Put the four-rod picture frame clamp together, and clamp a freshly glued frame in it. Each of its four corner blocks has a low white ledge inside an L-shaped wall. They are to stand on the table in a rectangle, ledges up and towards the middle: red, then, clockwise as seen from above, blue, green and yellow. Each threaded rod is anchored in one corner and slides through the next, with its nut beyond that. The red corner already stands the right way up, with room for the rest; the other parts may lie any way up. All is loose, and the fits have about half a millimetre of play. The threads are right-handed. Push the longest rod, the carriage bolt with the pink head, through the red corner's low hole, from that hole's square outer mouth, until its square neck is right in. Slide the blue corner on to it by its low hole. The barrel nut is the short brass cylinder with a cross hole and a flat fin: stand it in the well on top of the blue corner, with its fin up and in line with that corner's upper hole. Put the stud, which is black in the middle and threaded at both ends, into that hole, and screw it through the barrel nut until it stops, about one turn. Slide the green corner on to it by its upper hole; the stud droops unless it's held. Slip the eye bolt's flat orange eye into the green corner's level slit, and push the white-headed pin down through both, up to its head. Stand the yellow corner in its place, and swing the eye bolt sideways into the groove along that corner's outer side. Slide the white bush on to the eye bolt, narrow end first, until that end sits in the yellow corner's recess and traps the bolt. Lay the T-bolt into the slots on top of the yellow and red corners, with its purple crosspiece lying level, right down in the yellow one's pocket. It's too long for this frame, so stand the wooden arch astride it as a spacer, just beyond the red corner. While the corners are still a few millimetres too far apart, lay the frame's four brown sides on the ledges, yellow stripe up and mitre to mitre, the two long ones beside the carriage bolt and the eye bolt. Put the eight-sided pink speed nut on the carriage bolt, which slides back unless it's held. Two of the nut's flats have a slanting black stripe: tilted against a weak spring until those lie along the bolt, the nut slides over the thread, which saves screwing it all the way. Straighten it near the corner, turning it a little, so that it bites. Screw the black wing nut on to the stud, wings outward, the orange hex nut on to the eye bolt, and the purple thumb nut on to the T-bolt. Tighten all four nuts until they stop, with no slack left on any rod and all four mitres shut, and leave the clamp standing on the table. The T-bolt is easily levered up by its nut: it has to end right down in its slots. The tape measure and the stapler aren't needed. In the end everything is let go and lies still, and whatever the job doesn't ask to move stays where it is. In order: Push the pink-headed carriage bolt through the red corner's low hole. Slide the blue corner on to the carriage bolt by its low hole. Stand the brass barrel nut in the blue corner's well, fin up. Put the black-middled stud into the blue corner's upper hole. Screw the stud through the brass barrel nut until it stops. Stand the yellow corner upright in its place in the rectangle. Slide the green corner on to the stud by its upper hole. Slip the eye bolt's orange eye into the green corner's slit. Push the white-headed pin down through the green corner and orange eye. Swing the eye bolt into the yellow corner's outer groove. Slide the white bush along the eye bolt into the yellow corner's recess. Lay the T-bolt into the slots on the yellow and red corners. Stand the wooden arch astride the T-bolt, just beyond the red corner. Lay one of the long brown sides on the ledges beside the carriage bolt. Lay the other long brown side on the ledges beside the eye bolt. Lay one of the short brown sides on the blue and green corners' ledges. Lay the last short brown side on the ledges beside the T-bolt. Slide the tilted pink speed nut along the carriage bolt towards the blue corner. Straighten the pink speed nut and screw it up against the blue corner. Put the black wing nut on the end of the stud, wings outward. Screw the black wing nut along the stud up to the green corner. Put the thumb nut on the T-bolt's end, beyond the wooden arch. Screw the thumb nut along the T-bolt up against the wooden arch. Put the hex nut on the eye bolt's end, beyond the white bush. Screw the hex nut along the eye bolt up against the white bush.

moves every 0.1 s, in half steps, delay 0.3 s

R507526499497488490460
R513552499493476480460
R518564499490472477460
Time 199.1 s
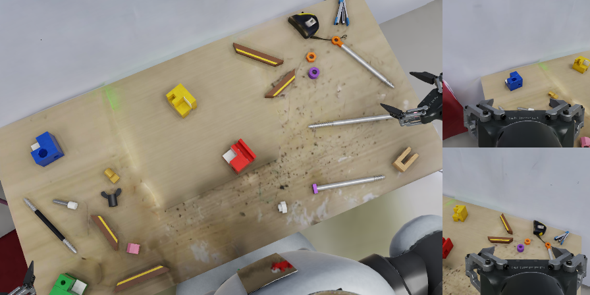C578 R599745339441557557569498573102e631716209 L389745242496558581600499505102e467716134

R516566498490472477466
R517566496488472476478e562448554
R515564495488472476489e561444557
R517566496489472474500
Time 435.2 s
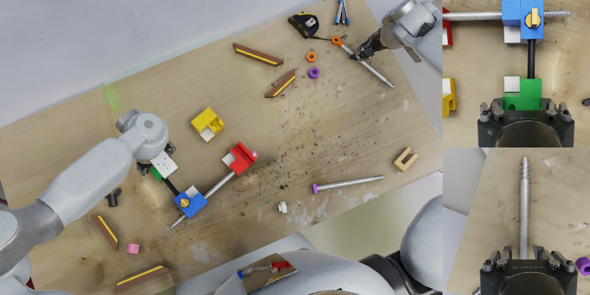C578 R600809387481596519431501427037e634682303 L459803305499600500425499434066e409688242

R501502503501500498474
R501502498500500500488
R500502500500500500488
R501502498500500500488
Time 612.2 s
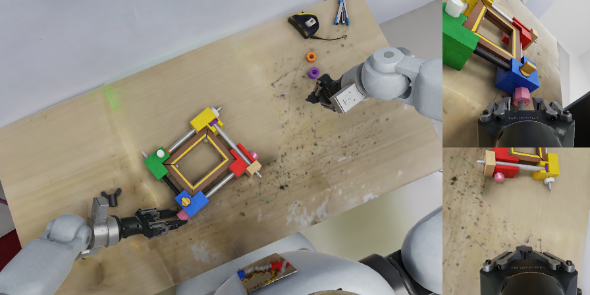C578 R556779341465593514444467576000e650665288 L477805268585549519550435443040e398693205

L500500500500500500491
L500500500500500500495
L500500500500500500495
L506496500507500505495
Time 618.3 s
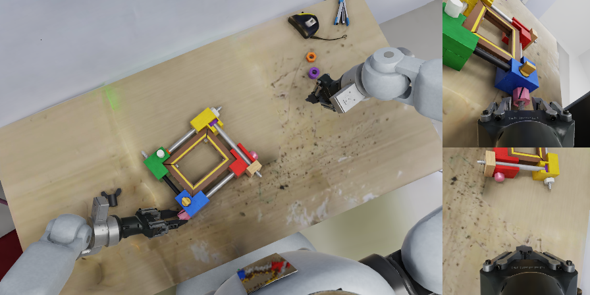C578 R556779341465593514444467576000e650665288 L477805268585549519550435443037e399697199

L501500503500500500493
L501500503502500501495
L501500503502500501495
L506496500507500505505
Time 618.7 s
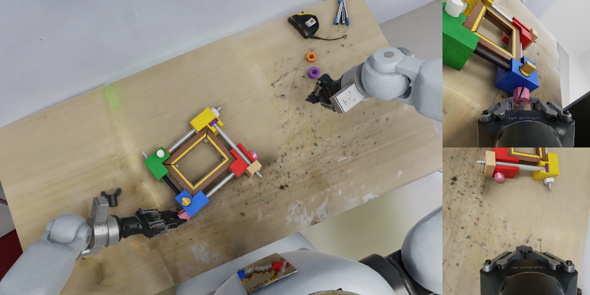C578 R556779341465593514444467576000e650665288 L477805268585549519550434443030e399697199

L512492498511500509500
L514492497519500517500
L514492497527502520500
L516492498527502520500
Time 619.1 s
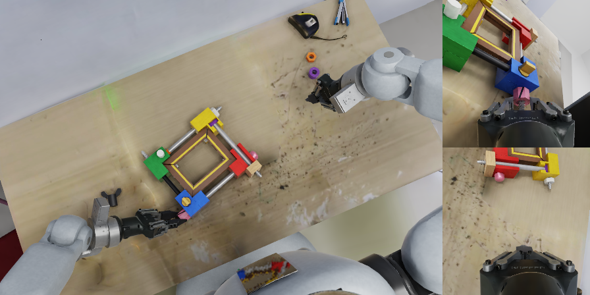C578 R556779341465593514444467576000e650665288 L477805268584551520552438442030e398696198

L514492497527500520500
L514494497527502520500
L512494496527502520500
L512496496527502520500e501494466
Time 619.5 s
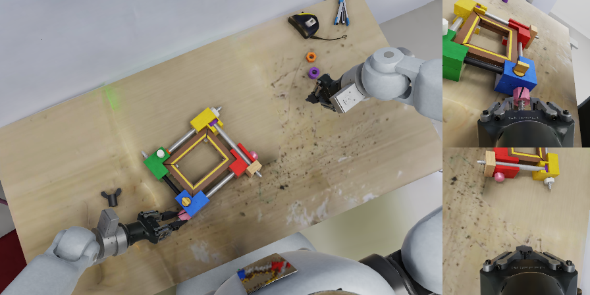C578 R556779341465593514444467576000e650665288 L477805268575559531561459432030e396691191

L513496495526500521500e502496468
L510498496526500521500
L510498496525502519500
L509500495525502519500
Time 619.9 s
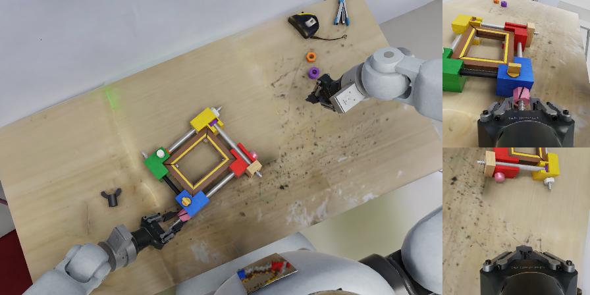C578 R556779341465593514444467576000e650665288 L476805269564564543565484426030e396688185

L509500495526500521500
L507502494526500521500
L507502494524500521500
L504504495524500521500
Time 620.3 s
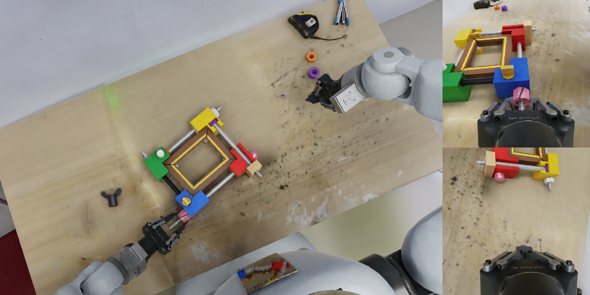C578 R556779341465593514444467576000e650665288 L476805269553564556566510425030e396688182

L503504497524500521500
L503502499519500517500e512520486
L501500503514500512500e511516485
L501500503506500507514
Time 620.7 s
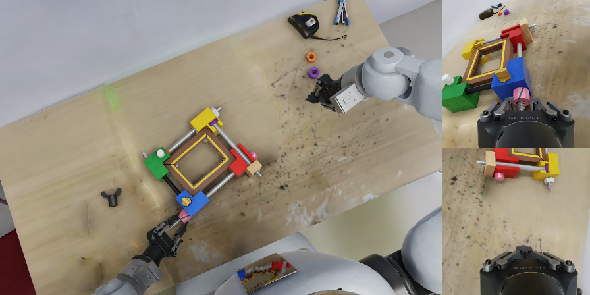C578 R556779341465593514444467576000e650665288 L476805269544560567563533429030e397690180

L501502503501500503513
L501500503500500500510
hold
hold
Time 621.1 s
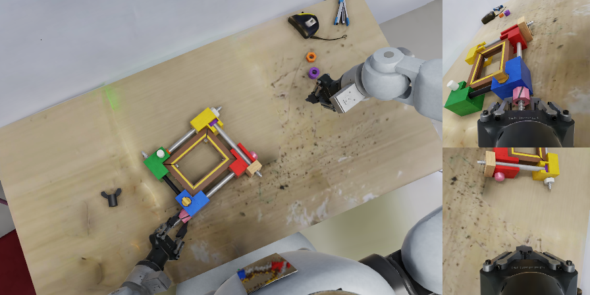C578 R556779341465593514444467576000e650665288 L476805269538557573559546433037e399693178

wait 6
L499498502496500494500
L498496506489500489500
L491498507480500485500
L493496506474500479500
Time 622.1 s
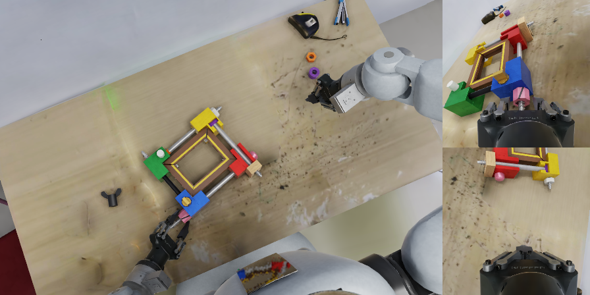C578 R556779341465593514444467576000e650665288 L477805269539557572559544433043e399693178

L491496505475500477500
L490502503475500477500
L488504502474500479500
L488504504474500479500
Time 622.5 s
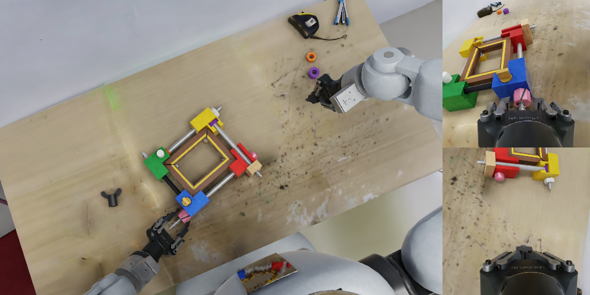C578 R556779341465593514444467576000e650665288 L477805270548562562564524427043e397690179

L490504503474500479500
L490506503474500479500
L493506501474500479500e506518511
L493506501474500479500e508522512
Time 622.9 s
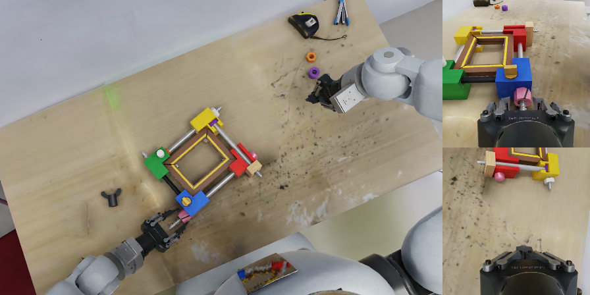C578 R556779341465593514444467576000e650665288 L476805270558564551566500425043e396689181

L499502497478498485500
L501500498483498489500
L503498497492500494500
L497504501
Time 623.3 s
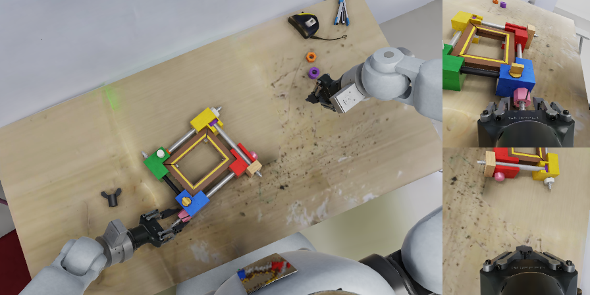C578 R556779341465593514444467576000e650665288 L477806269570561537563471428043e397692185

L496502498500500500495
L499502497500500500495
L498502499500500500490
L499502497500500500490
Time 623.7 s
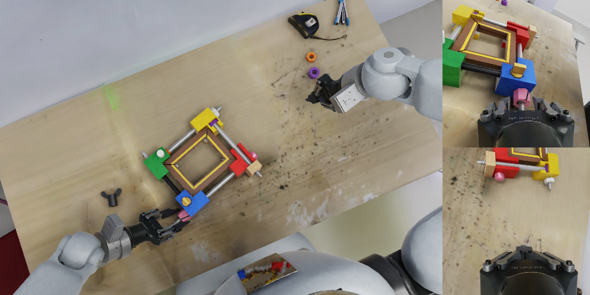C578 R556779341465593514444467576000e650665288 L477805269572560534562465430042e398693186

L499502497500500500490
L501502498499500502491
L498502499499500502493
L498502499500500500495
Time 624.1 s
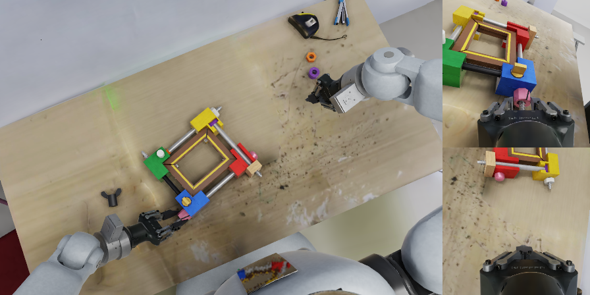C578 R556779341465593514444467576000e650665288 L477805269573560534562465430032e398693186

L498502499500500500495
L503500497506500507505
L509498495509500510500
L509496493506500507500
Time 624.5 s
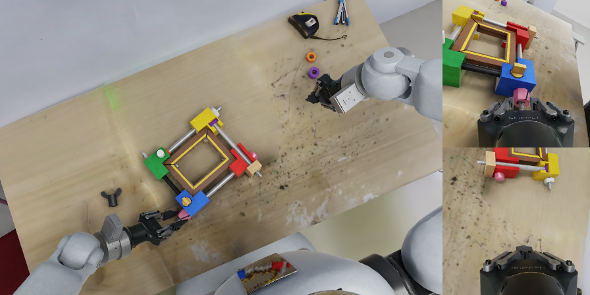C578 R556779341465593514444467576000e650665288 L477805269573560534562465430030e398693186

L509498493515500511500
L509498493523502518500
L509498493524502521500
L509500493526500521500
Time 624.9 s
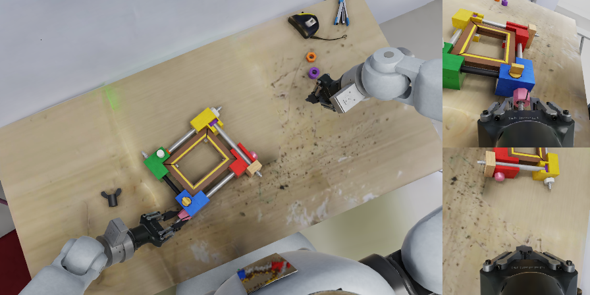C578 R556779341465593514444467576000e650665288 L477805269568562538564474428030e397691184

L507500494526500521500
L505502493524500521500
L502502496517500516500e508506481
L498502499513500512500e507508483
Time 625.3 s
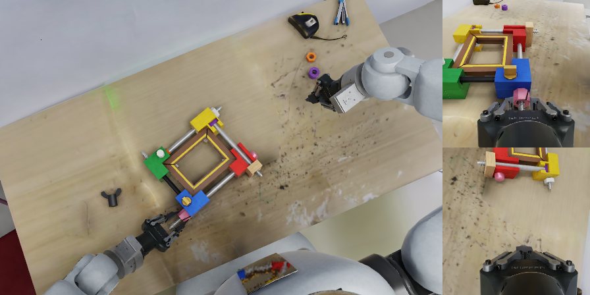C578 R556779341465593514444467576000e650665288 L477805269558564551566500425030e397690180

L498502499506500507500
L498502499501500503514
L498502499499500502513
L498502499500500500510
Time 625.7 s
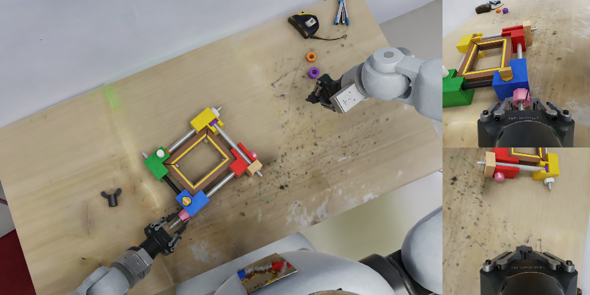C578 R556779341465593514444467576000e650665288 L477805270551563559565516426030e398690177

hold
hold
hold
hold
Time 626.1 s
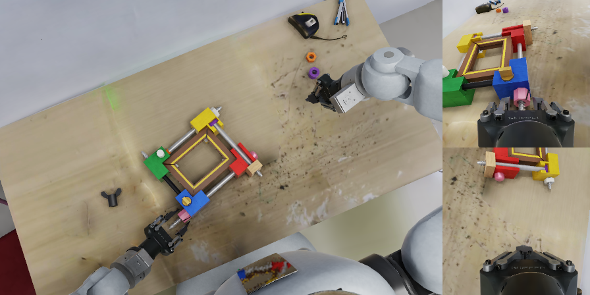C578 R556779341465593514444467576000e650665288 L477805270551563559565516426042e398690177

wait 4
L497500501495500496500
L494500504489500491500
L489500511482500486500
L490504509476500479500
L489504506474500479500
L488506504476500479500
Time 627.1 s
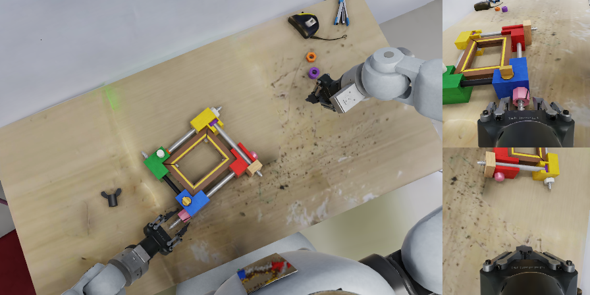C578 R556779341465593514444467576000e650665288 L477805269555564554566507425043e398690178

L490504504476498479500
L490506504473498480500
L490506504473500480500
L489506506474500479500
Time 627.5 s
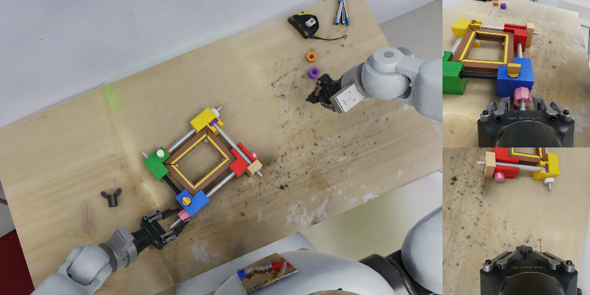C578 R556779341465593514444467576000e650665288 L477806269566562542564481426043e398692182

L490506504474498479500e513532521
L490506503473498480500e516532519
L498502499480498485500
L502498501485498489500
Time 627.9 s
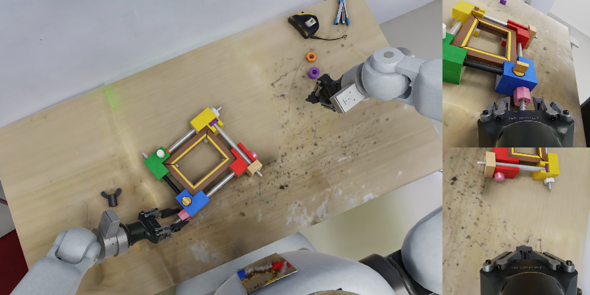C578 R556779341465593514444467576000e650665288 L477806269577557529559456432043e399696187

L503496499492500494500
hold
L498500499500500500495
L498502499500500500495
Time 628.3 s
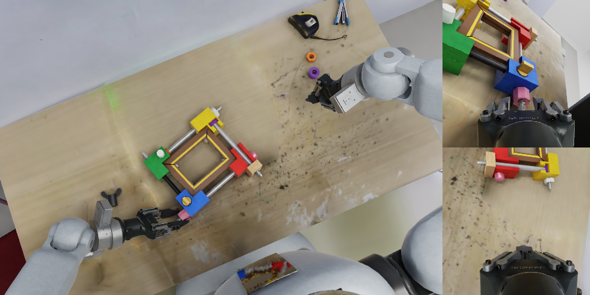C578 R556779341465593514444467576000e650665288 L477805269582552522553441439043e401701190

L498502499500500500490
L501500498500500500490
L501500498500500500490
L501500498500500500491
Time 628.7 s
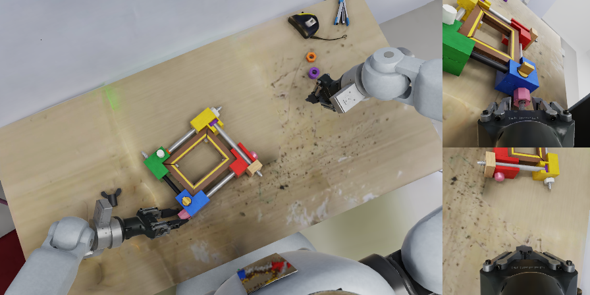C578 R556779341465593514444467576000e650665288 L477805269583552522553441439038e401701191

L498500499500500500493
L498500499500500500495
L498502499500500500495
L505498498506500507505
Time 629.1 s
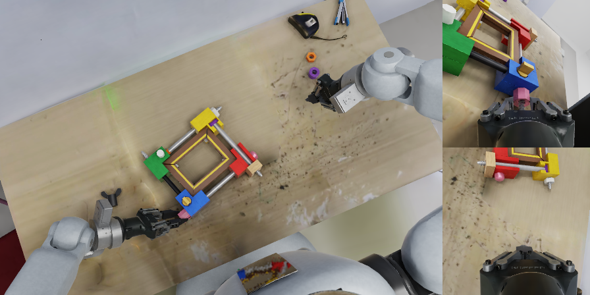C578 R556779341465593514444467576000e650665288 L477805269583552522553441439030e401701191

L510494496511500511500
L510492496519500517500
L513492495524500521500
L513494495526502521500
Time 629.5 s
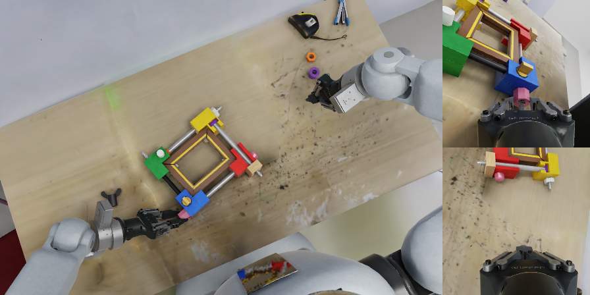C578 R556779341465593514444467576000e650665288 L477805269581554524555444438030e401700189

L511494494527502520500
L509496495527502520500
L506498496526502521500
L503500497517502516505
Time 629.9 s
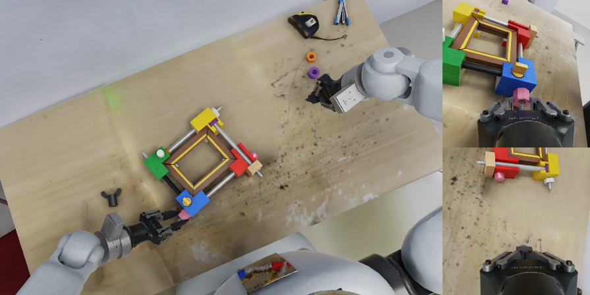C578 R556779341465593514444467576000e650665288 L477805269573560533562463431030e399695184

L500500500511500509500e504500484
L497502501508500507500e503502486
L497502501503500503514
L498500499502500501511
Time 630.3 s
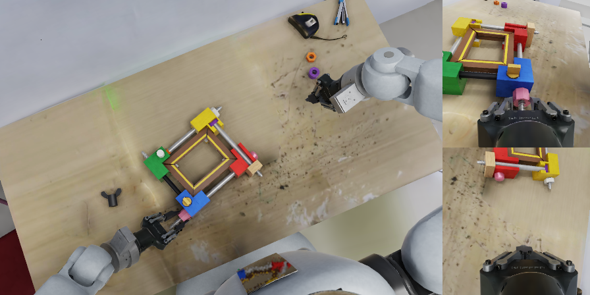C578 R556779341465593514444467576000e650665288 L477805269564564543565485426032e398692180

L498500499502500501507
hold
hold
hold
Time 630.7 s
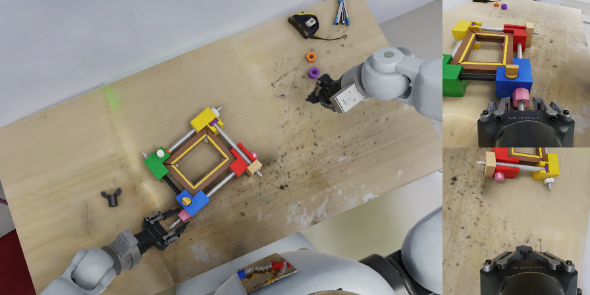C578 R556779341465593514444467576000e650665288 L477805269562563546566489425042e399693178

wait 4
L497502501495500496500
L494502504490500492500
L491504507486500488500
L491504507481498483500
L493504506479498483500
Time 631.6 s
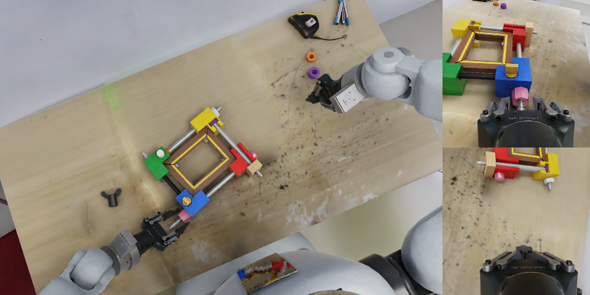C578 R556779341465593514444467576000e650665288 L477805269563563545565488425043e399692178

L496504505481500483500
L498500504486500488500
L501498503489498491500
L504498502493498495500
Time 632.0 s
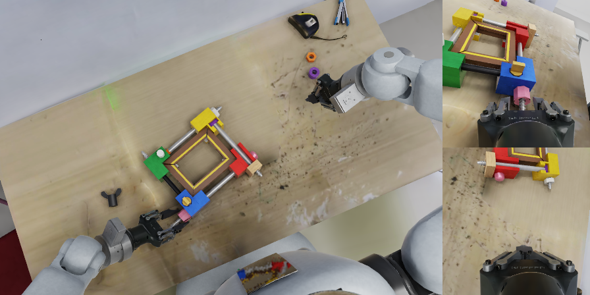C578 R556779341465593514444467576000e650665288 L477806269570561536563470428043e399695181

hold
L500498504500500500495
L500498504500500500495
L501498503500500500490
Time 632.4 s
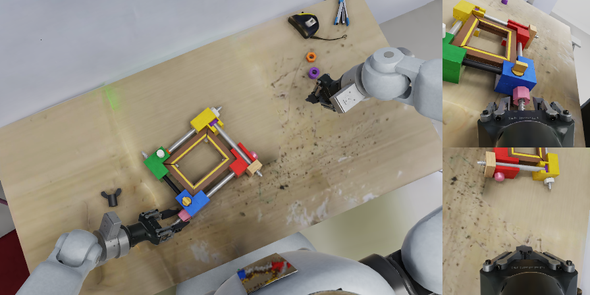C578 R556779341465593514444467576000e650665288 L477806268574559531561460432043e400697184

L501498503500500500490
L501498503500500500490
L501500503500500500491
L501500503500500500493
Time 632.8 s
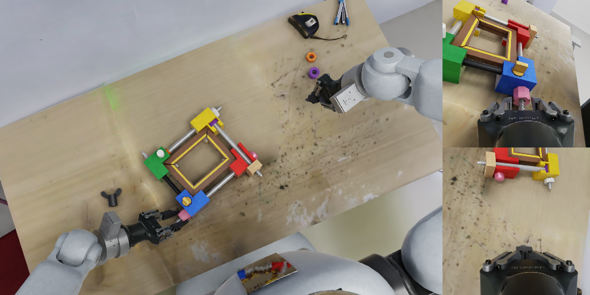C578 R556779341465593514444467576000e650665288 L477806269574559531561460432034e400697184

L501500503500500500495
L501500503500500500495
L504496500507500505505
L509494499510500508500
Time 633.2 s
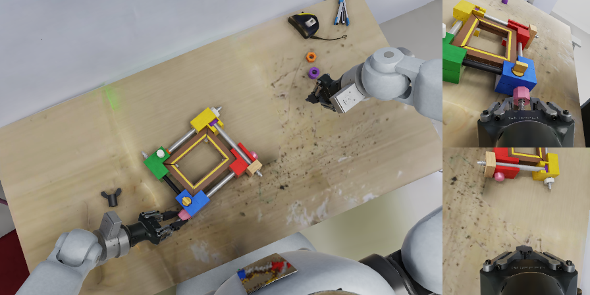C578 R556779341465593514444467576000e650665288 L477806269574559531561460432030e400697184

L510494497508500506500
L510494497515500511500
L512494498523502518500
L510494497526502521500
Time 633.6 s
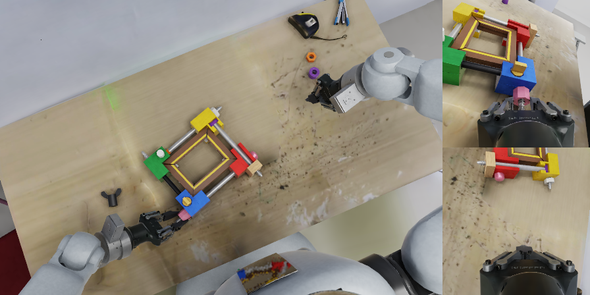C578 R556779341465593514444467576000e650665288 L477806269572561534563465430030e399695182

L510494497527500520505e504492469
L508496497527500520500e506496470
L505496498527502520500
L503496499520502515500
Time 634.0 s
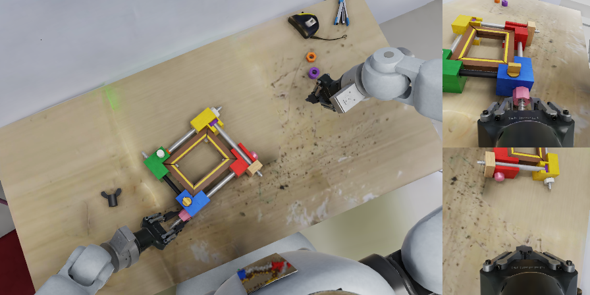C578 R556779341465593514444467576000e650665288 L477806269564564542566483426032e399693179

L499498502513500510500
L499498502507500505500
L500498500501500503514
L500498500500500500511
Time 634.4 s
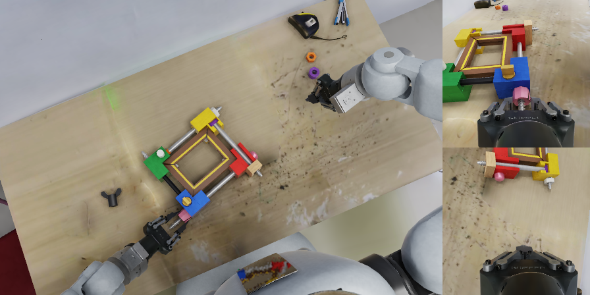C578 R556779341465593514444467576000e650665288 L477806269554564555566508425033e400692174

L500498500500500500508
hold
hold
hold
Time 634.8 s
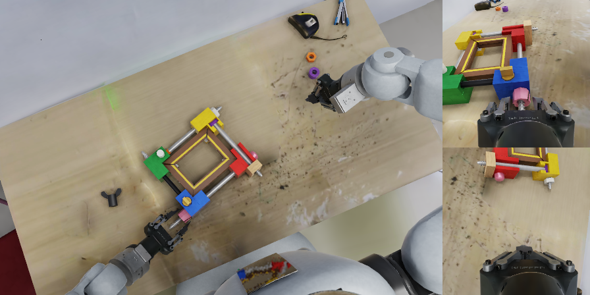C578 R556779341465593514444467576000e650665288 L477805269553564556566510426042e400692174

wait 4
L486482486
L475464472
L456456469503508503507
L446454474504518506507
L440470493505526513505
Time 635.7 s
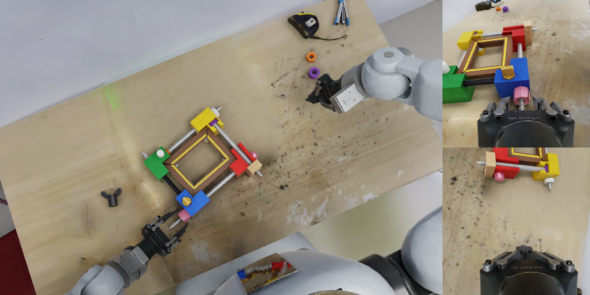C578 R556779341465593514444467576000e650665288 L476804268553564556566511426043e399690173

L449484509509532515500
L453492513509532515500
L448496511508530516500
L452494513508532516500
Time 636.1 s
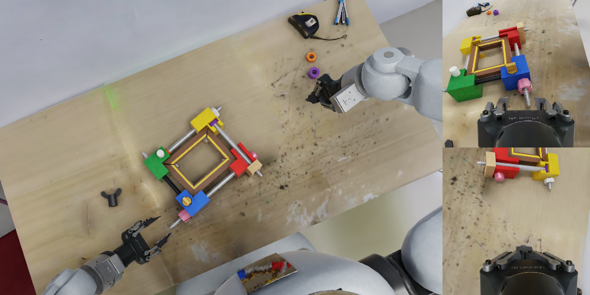C578 R556779341465593514444467576000e650665288 L465796263556566551556516418049e396678170

L450494512508532516500
L453494515508530516500
L455494514507532516500
L455492514507532516500e503516510
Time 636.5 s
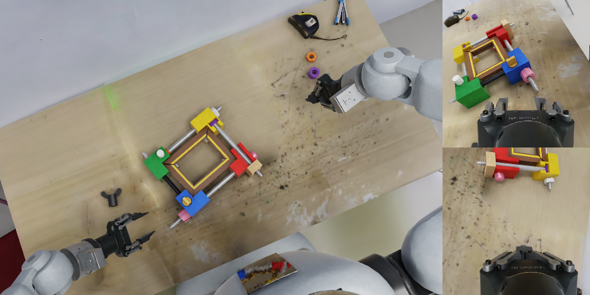C578 R556779341465593514444467576000e650665288 L455794265560570539528527408050e395677172

L453492515508532516500e503518508
L457494510509532515500
L456494512509530515500
L456494512507530516500
